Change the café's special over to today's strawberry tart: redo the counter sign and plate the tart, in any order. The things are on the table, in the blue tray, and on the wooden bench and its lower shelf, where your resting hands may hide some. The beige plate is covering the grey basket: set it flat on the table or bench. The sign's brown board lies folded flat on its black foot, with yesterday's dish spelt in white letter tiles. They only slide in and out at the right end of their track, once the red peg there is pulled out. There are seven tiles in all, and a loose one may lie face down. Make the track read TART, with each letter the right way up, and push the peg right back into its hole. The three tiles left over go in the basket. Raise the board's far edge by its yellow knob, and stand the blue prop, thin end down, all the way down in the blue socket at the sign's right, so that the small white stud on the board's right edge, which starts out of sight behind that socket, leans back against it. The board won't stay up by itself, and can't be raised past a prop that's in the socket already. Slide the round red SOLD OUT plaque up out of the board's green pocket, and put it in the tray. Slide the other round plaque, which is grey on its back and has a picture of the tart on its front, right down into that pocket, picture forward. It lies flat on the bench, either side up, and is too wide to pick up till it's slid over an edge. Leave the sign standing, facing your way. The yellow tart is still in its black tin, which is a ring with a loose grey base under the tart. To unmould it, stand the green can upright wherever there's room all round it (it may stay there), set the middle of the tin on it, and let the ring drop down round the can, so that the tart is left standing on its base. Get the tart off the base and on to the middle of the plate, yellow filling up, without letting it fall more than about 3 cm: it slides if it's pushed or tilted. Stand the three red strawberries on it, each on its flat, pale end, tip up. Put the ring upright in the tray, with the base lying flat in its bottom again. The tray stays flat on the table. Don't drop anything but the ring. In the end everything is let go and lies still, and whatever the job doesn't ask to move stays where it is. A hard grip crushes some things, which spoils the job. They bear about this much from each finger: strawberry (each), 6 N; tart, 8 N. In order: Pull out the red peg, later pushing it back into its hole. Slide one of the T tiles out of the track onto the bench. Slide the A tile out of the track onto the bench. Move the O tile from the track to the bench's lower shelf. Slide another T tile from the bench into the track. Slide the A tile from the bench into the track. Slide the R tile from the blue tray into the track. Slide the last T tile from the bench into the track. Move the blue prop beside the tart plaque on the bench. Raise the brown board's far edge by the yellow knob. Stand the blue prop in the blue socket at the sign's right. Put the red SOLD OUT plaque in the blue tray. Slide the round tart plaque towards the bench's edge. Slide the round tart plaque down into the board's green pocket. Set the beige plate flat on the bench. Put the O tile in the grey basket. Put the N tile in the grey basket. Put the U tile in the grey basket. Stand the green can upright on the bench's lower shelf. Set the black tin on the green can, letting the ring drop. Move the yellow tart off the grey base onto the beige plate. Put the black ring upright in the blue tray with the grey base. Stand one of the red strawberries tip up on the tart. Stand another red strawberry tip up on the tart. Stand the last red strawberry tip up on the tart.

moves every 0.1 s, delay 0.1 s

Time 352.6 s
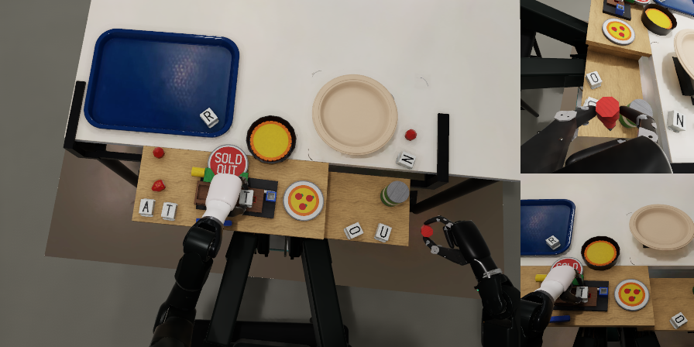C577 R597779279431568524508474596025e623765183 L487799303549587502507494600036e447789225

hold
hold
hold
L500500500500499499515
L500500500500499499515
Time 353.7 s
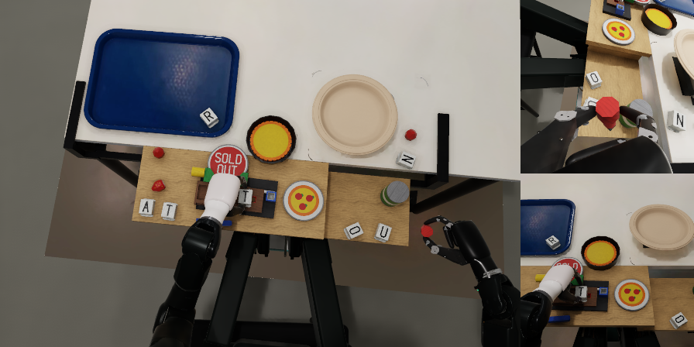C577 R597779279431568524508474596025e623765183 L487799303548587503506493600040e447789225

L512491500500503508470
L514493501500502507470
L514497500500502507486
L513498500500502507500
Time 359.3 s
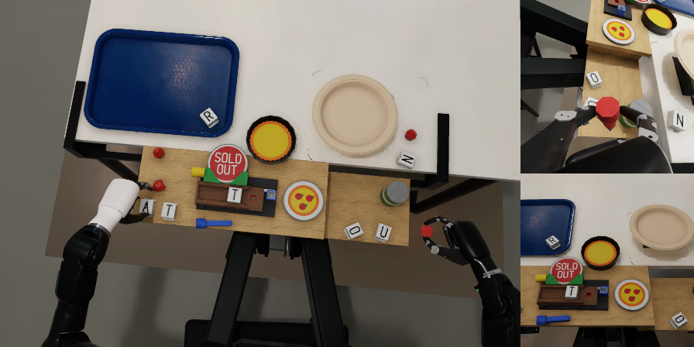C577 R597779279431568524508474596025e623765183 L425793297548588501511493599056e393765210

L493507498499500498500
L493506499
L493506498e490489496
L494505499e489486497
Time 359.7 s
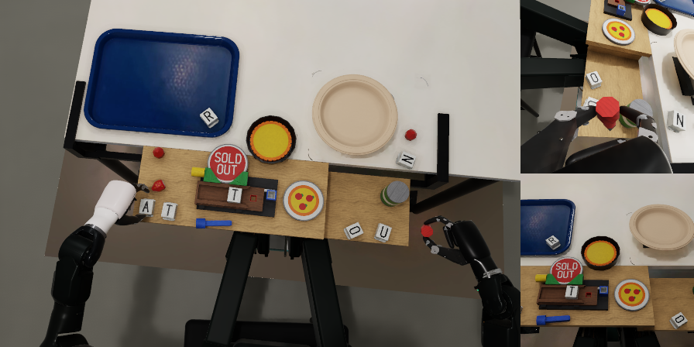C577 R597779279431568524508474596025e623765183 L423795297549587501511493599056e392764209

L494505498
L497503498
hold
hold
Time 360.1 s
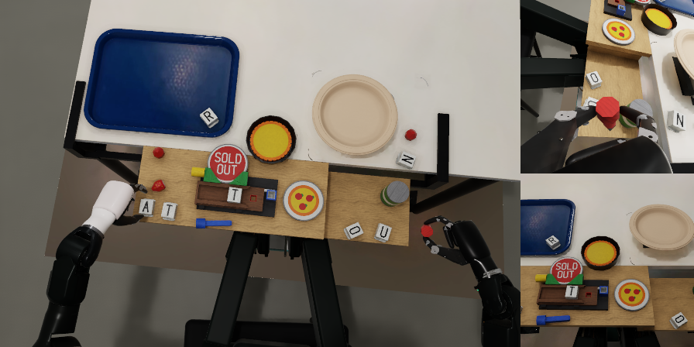C577 R597779279431568524508474596025e623765183 L421795297549587500511493599056e389761209

hold
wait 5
L501508499
L501515498500500499500
L501519498
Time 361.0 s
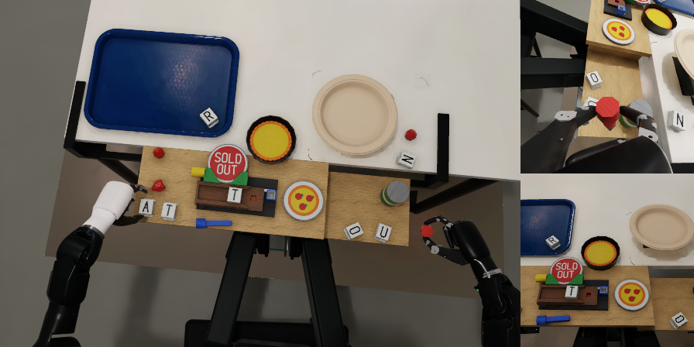C577 R597779279431568524508474596025e623765183 L421797297549587501511493599056e389761209

L502519499e499499500
L503512500e496494501
L501510499
L498506502
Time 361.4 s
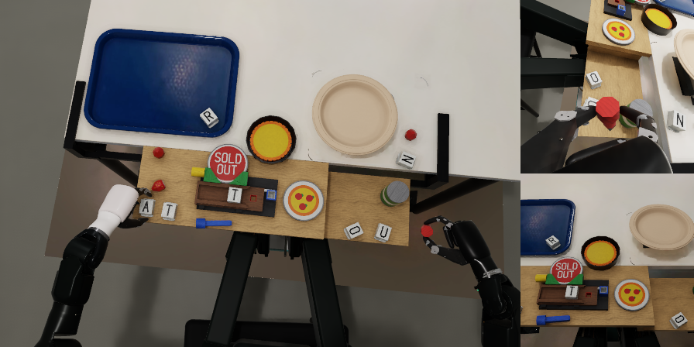C577 R597779279431568524508474596025e623765183 L422803296550587500511494599056e390761208

L499506501
L500506501e496494502
L501507501e495492502
L500505500
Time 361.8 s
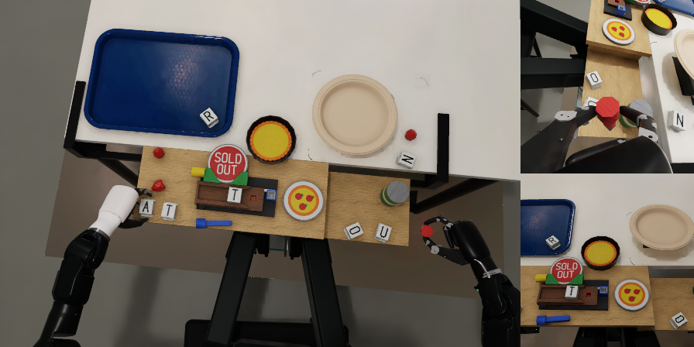C577 R597779279431568524508474596025e623765183 L422806295550586500511494599056e389760208

L499504502
L499507502
L498506501e497495503
L497505501e496494503
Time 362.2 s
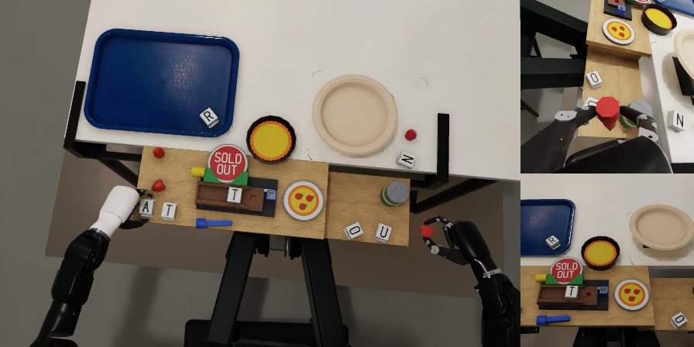C577 R597779279431568524508474596025e623765183 L422806296551586500512493599056e388759209

L496506501
L497506501
L497506501
L497506501
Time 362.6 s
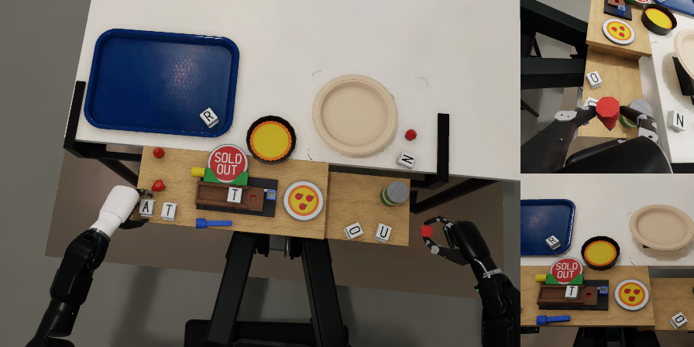C577 R597779279431568524508474596025e623765183 L422806296550586500513493599056e387757209

L497506501
L496506501
L497506500
L497505501
L497506501
L497506500
L496506501
L496506501
L496501500
L496496499
L496491500
L498488501
L498492503
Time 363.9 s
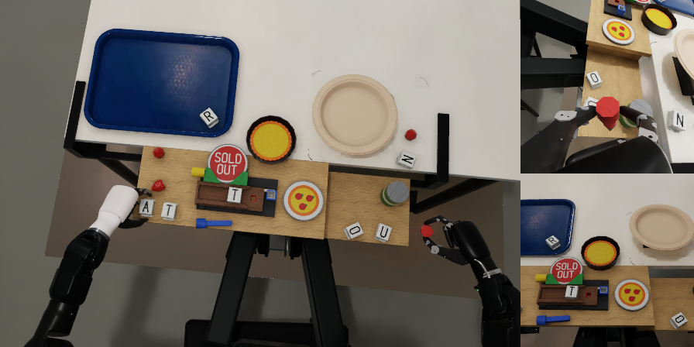C577 R597779279431568524508474596025e623765183 L422804296550586500511493599056e386756209

L499496504e496492505
L501499503500500500464e497493505
L500498502500500501464
L500497503501500500485
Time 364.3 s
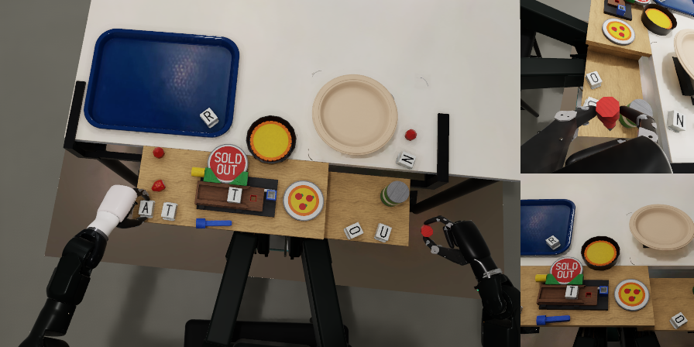C577 R597779279431568524508474596025e623765183 L421804296550587499511495599039e385754210

L501498502501500500493
L501498502500500500492
L501498502500500500492
L501499502
hold
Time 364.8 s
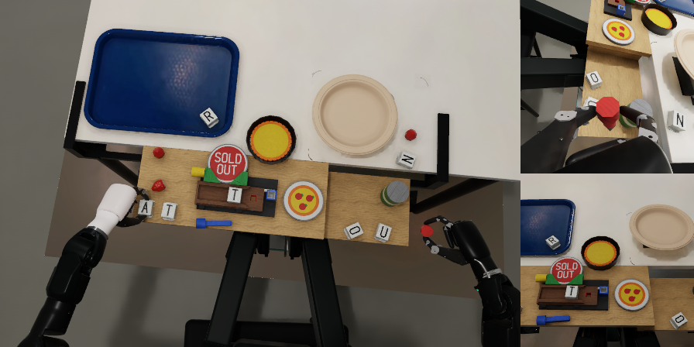C577 R597779279431568524508474596025e623765183 L421803296550587500510494599036e385754210

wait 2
L501490499
L501479499
L515468501
L528463504501500501490
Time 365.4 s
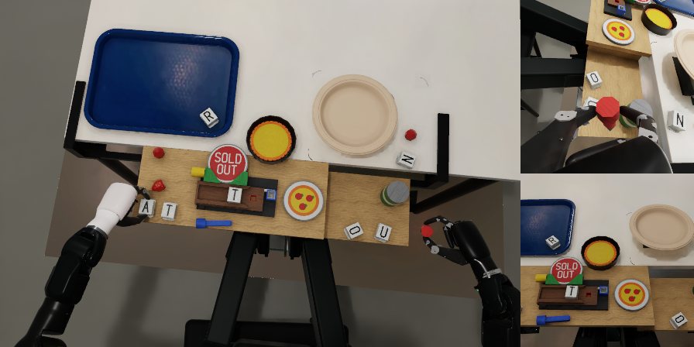C577 R597779279431568524508474596025e623765183 L423797296550587499509495599036e384753211

L539469505
L540477506502502499490
L538485504
L540489504
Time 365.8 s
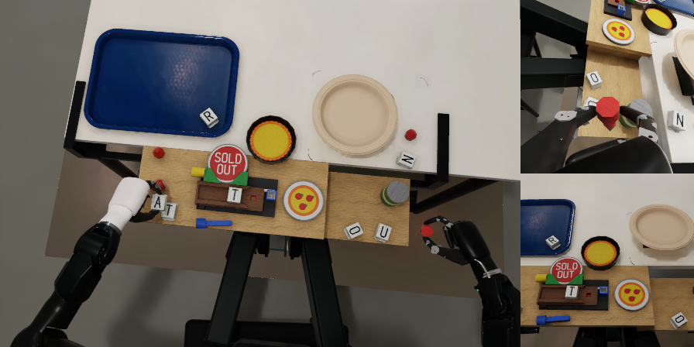C577 R597779279431568524508474596025e623765183 L435789298549587500509495599036e385753216

L541490505
L542490504e528529521
L543492504e533533521
L546493504501501497490
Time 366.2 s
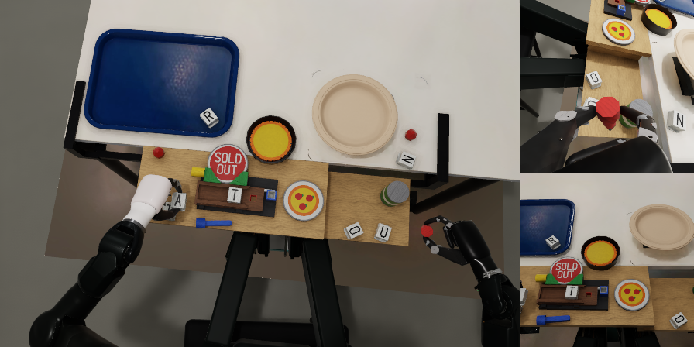C577 R597779279431568524508474596025e623765183 L448786298548588500510495599036e392759224

L545494504501502497490
L545496504e542529520
L544498504e550533517
L546498503500501497490
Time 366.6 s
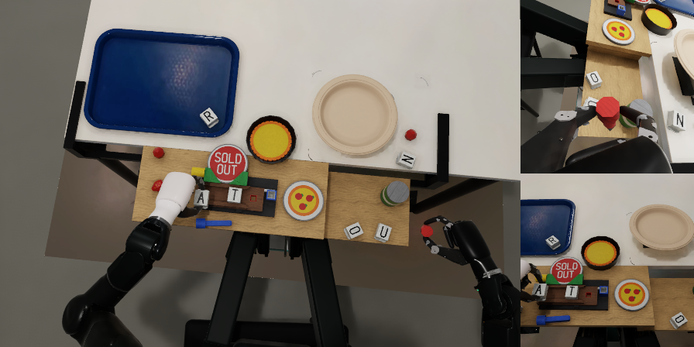C577 R597779279431568524508474596025e623765183 L463786300548588500510495599036e405769231

L545499503
L544502504e547521512
L544504502e549520508
L542509501
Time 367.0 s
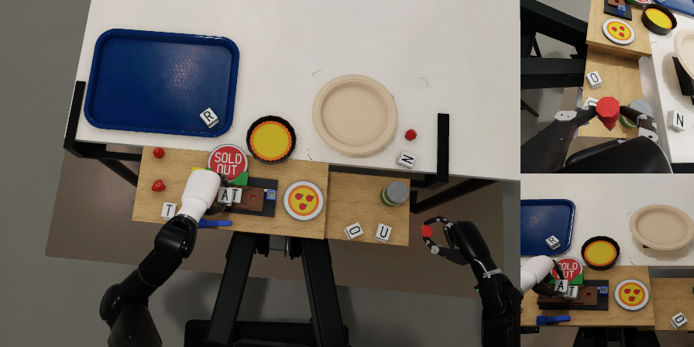C577 R597779279431568524508474596025e623765183 L477786302549587501509493599036e421777236

L535511501
L528512500e537514494
L522509501e536514491
L519508499
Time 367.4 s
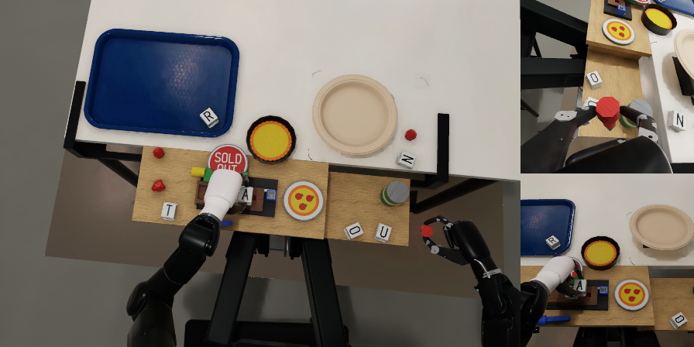C577 R597779279431568524508474596025e623765183 L489789303549587501511492599036e434782236

L511511497
L506511499e521509488
L504511499e523510486
L506510497
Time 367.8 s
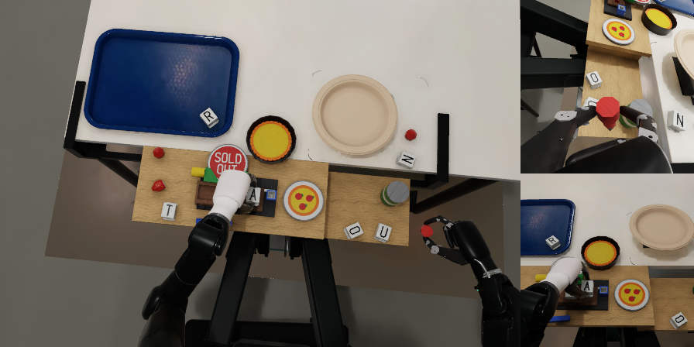C577 R597779279431568524508474596025e623765183 L493792303549587500512493599036e442785234

L504510498
L503509499
L503509499e515505490
L502506499e514504492
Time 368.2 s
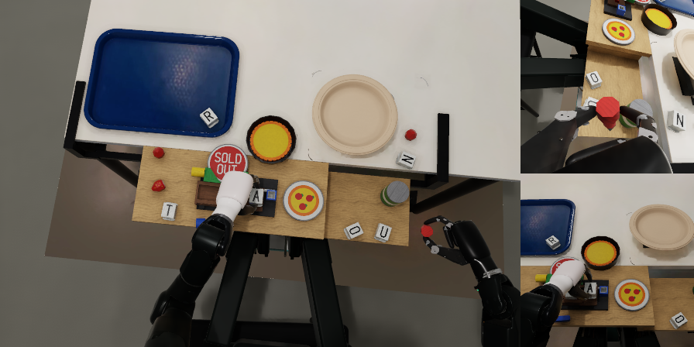C577 R597779279431568524508474596025e623765183 L495795303550587500511493599036e447787231

L502504498
L499502499
L498502499
L499502500
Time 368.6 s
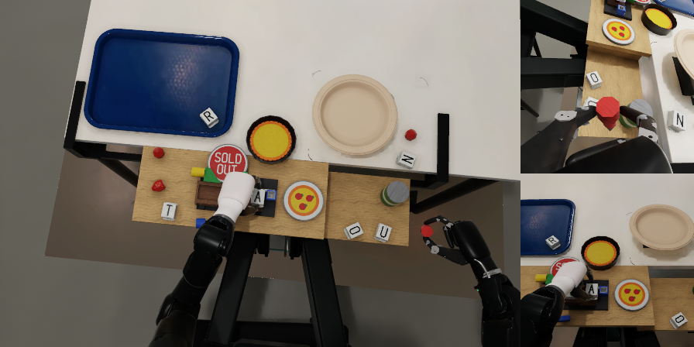C577 R597779279431568524508474596025e623765183 L496796302550586500511494599036e449788229

L499502500
hold
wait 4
L498503500
L496507501499499500490
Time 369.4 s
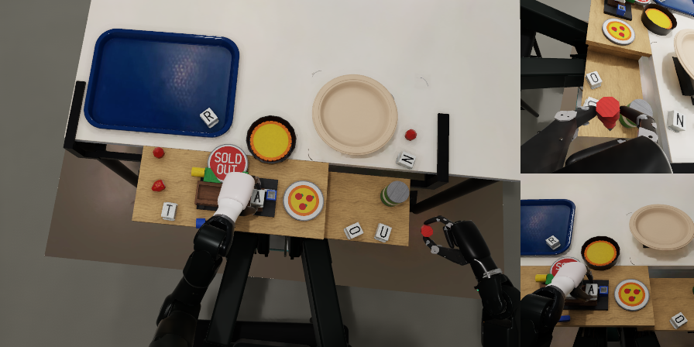C577 R597779279431568524508474596025e623765183 L495796302550587500511494599036e450788229

L497508500
L499507500
L500504500
L500502499e505501497
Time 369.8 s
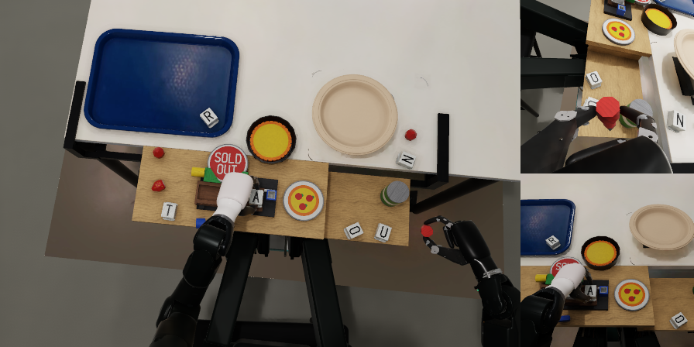C577 R597779279431568524508474596025e623765183 L495799303550587500510495599036e449789228

L496500500e503501497
L492498501
L489499502
L489499501
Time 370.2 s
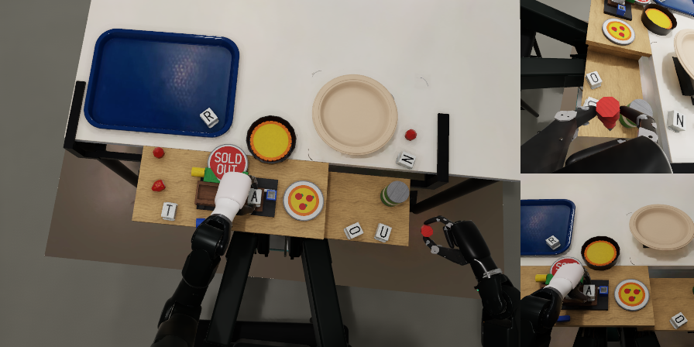C577 R597779279431568524508474596025e623765183 L493798303551586500510494599036e450789227

L492500501500500500516
L495500501500499500516
L496500500500499500510
L496500500
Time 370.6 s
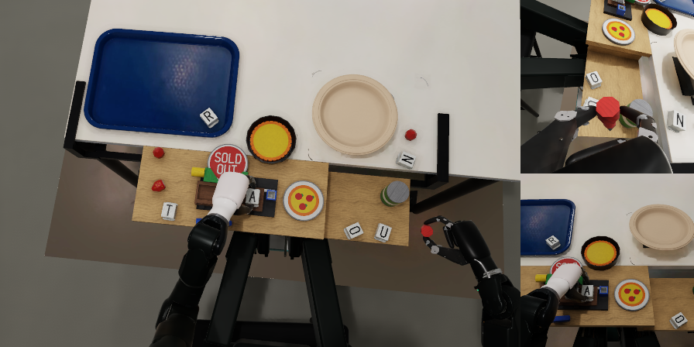C577 R597779279431568524508474596025e623765183 L492799303551586499510495599040e449789227

L497500501
L498500501
L502495500500500504500
L506490500501501507500
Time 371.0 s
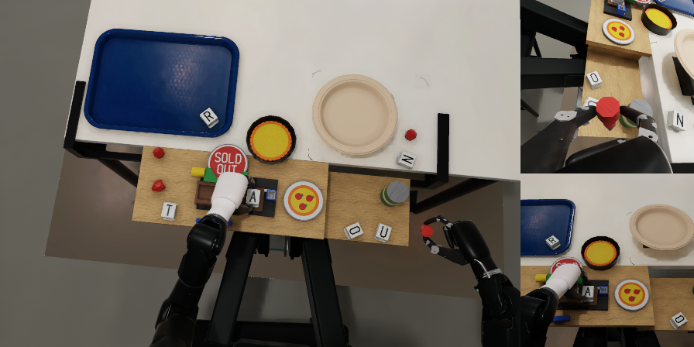C577 R597779279431568524508474596025e623765183 L491799303550587500509495599041e449789227

L513489500501502507470
L515492501501501507470
L515496500500501507483
L515498499500501507483
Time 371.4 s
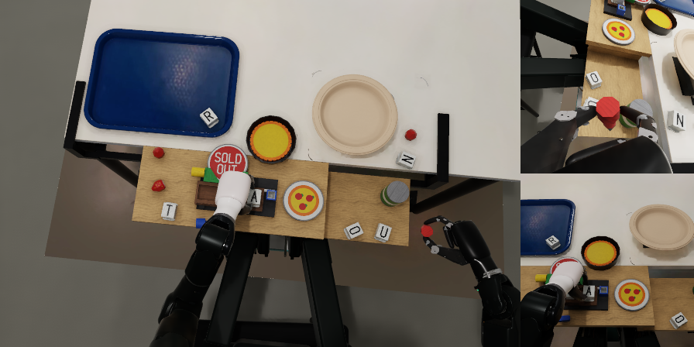C577 R597779279431568524508474596025e623765183 L492797303539592500509496599035e451788231

L514498500500501507483
L515498500500501506490e522498503
L514497500500501506490e523498502
L516498498500501505490
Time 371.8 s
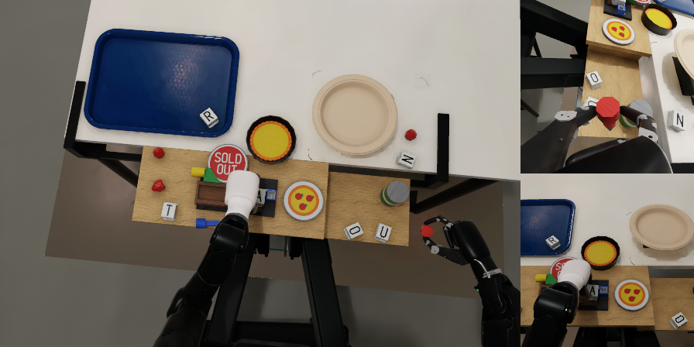C577 R597779279431568524508474596025e623765183 L495797303529596501509496599035e456787233

L512498499
L510499498
L507506498
L506513497
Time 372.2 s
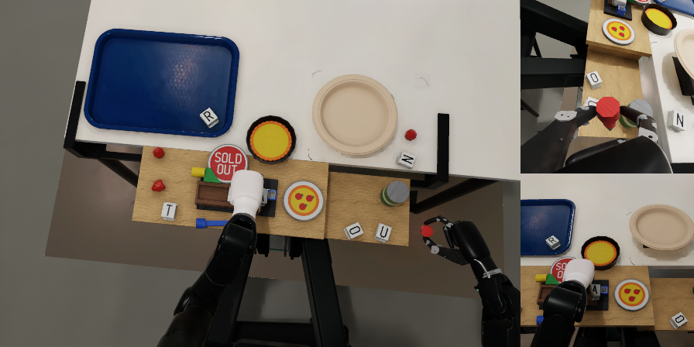C577 R597779279431568524508474596025e623765183 L496797304525597502508496600035e460787233

L502513498
L495513496497502499490
L490512495496501500490
L487511495497501501490
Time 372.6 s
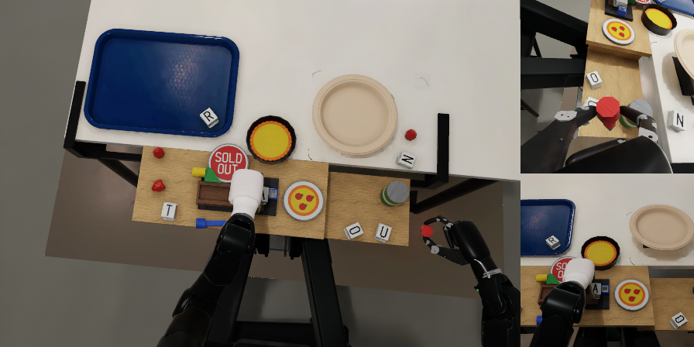C577 R597779279431568524508474596025e623765183 L496797305527596504509493599035e459787232

L489510496497501501490
L488508496497500501490
L486508497497499501492
L488506498498500501505
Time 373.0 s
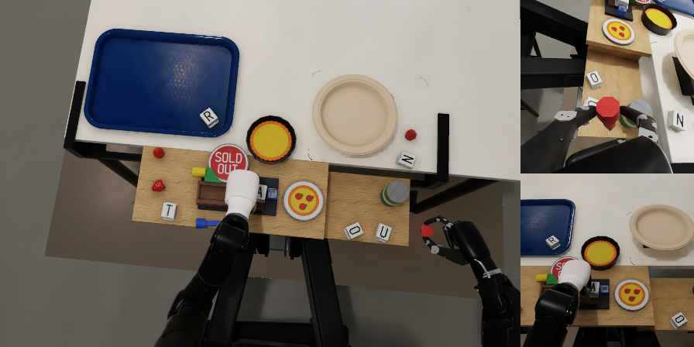C577 R597779279431568524508474596025e623765183 L493798304528596503511494599010e456787232

L490506498
L490506498
L491506497e498502496
L491506497e497502496
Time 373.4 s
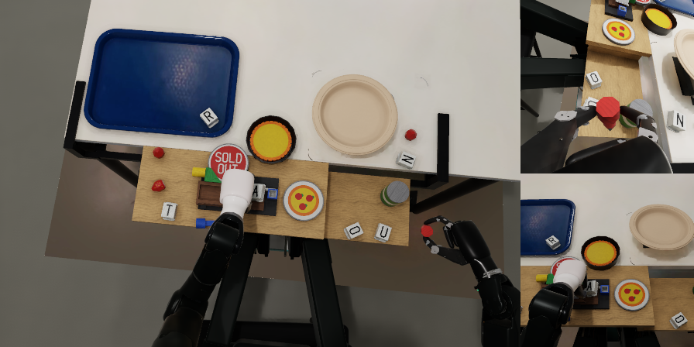C577 R597779279431568524508474596025e623765183 L490798305527596503510494599010e454787231

L493504497
L497502498
L498501499
hold
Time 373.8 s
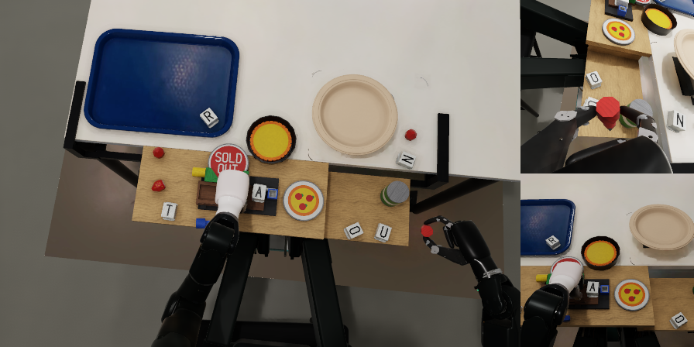C577 R597779279431568524508474596025e623765183 L487800304526596502510495599010e453788231

hold
hold
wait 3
L501495500
L503489500
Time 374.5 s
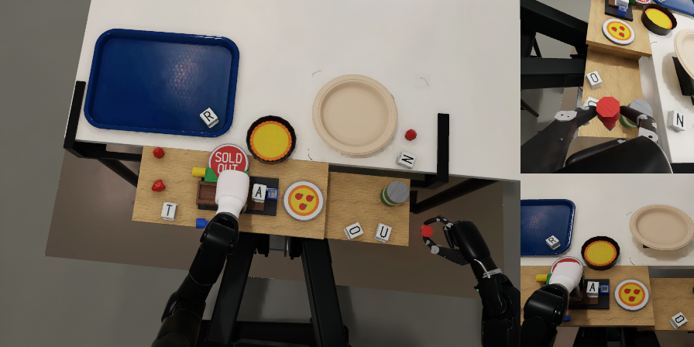C577 R597779279431568524508474596025e623765183 L487800304526597501510496599010e453788231

L503484501
L504481502
L507487503500501496540
L510494504499501494540
